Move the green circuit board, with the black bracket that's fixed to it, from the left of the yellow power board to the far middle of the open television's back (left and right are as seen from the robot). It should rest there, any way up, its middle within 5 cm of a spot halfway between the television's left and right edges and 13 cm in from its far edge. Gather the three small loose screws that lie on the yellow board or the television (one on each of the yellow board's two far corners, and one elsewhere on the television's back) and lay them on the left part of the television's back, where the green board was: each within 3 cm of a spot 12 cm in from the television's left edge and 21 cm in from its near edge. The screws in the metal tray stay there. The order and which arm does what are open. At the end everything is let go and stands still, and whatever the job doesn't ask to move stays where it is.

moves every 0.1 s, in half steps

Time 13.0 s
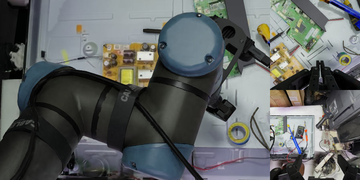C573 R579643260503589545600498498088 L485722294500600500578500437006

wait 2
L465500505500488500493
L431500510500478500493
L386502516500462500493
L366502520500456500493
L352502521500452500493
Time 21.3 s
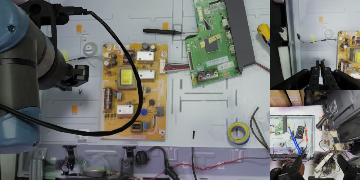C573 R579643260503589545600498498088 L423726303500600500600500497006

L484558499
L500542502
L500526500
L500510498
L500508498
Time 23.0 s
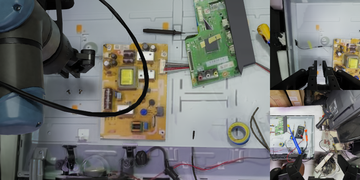C573 R579643260503589545600498498088 L428722311500600500600500499017

L590492598500494500500
L566524572
L542540546500496500500
L515534515
L507512509
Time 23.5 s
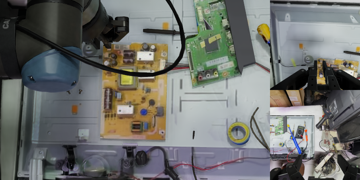C573 R579643260503589545600498498088 L440727324500600500600500502017

hold
hold
L498510500
L498522500
L498528500
L498524500
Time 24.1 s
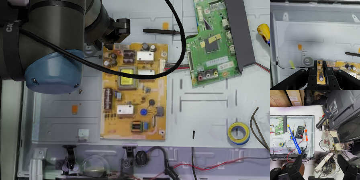C573 R579643260503589545600498498088 L440730324500600500600500502017

L498514498
L498510498
L498506498
L498504500
L498502500500500500482
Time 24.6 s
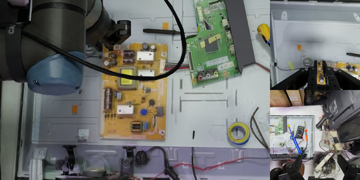C573 R579643260503589545600498498088 L440731324500600500600500502016

L498502500500500500482
L498502500500500500484
L498502498500500500494
L498502498500500500494
L500502498500500500494
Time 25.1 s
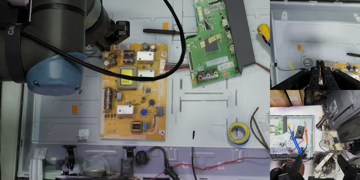C573 R579643260503589545600498498088 L440732324500600500600500502006

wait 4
L500490498
L500482498
L500460500
L500446504
L500450502
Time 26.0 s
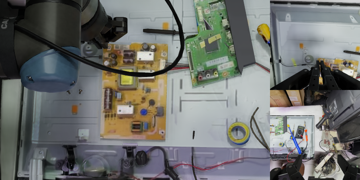C573 R579643260503589545600498498088 L440725324501600500600500502006

L500464502
L500480502
L500488502
L500496500
L500496500
L500496502
L500496502
L500496502
hold
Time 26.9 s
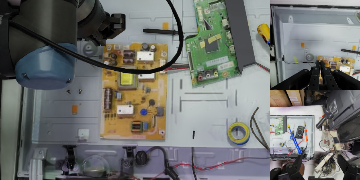C573 R579643260503589545600498498088 L440722324500600500600500502006

hold
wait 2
L482500478500502500494
L463500459
L440500432500506500494
L429502421500508500494
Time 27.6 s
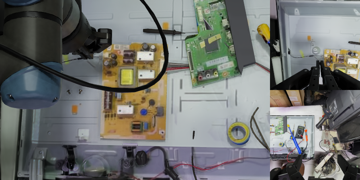C573 R579643260503589545600498498088 L432722316500600500600500500006

L438520430500506500494
L456538450500504500494
L480554476
L491554489
L500542498
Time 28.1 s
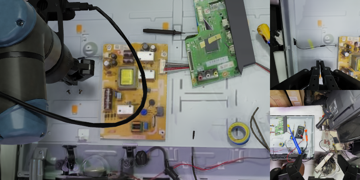C573 R579643260503589545600498498088 L425730307500600501600500497006

L500526498
L500512498
L500508498
L500508498500500500514
L500506498500500500511
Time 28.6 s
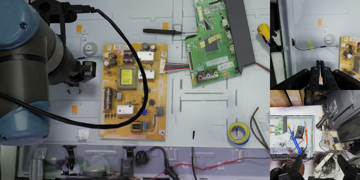C573 R579643260503589545600498498088 L425732307500600501600500497011

L500506498498500500511
L500504498
L500504500
hold
hold
L500464498
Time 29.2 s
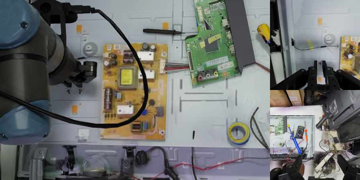C573 R579643260503589545600498498088 L425733307500600500600500497017

L500424498
L505370486502500500523
L508350475502500500523
L511358467502500500540
L511382469500500500533
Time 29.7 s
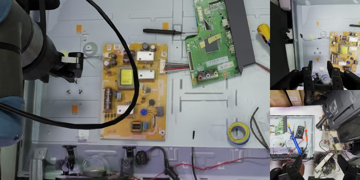C573 R579643260503589545600498498088 L426705302500600500600500497047

L508434481500500500522
L505470492500500500510
hold
hold
hold
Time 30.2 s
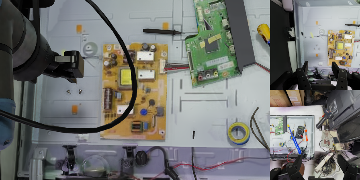C573 R579643260503589545600498498088 L427699301500600500600500497064

hold
hold
hold
hold
hold
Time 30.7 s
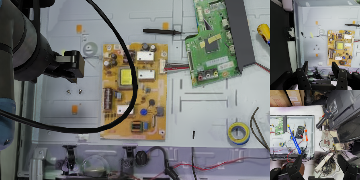C573 R579643260503589545600498498088 L427699301500600500600500497064

hold
hold
hold
hold
hold
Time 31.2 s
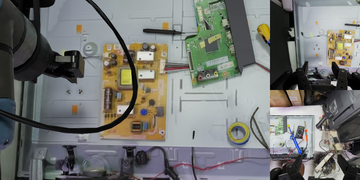C573 R579643260503589545600498498088 L427699301500600500600500497064

done
